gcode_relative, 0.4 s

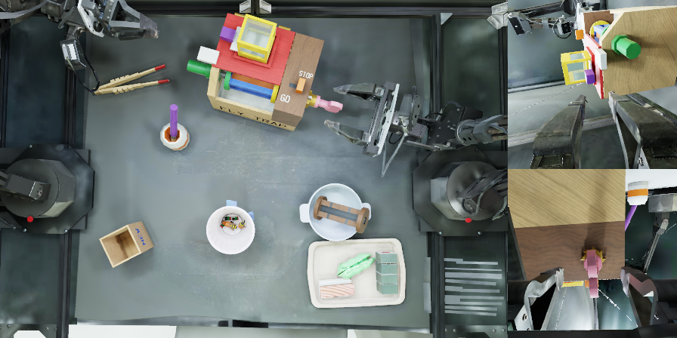R 170 -166 132, 29 96 1, -96 29 7, 64. L 298 191 203, -28 -95 -15, 8 13 -99, 21. Camera -8 -1 910, 6 0 -100, 1 -100 0

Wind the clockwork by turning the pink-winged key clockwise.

T1 G91 G1 X0.0 Y0.0 Z0.8 A0.0 B0.0 C0.0 S2.5
T2 G91 G1 X0.0 Y0.0 Z0.0 A0.0 B0.0 C0.0 S21.2
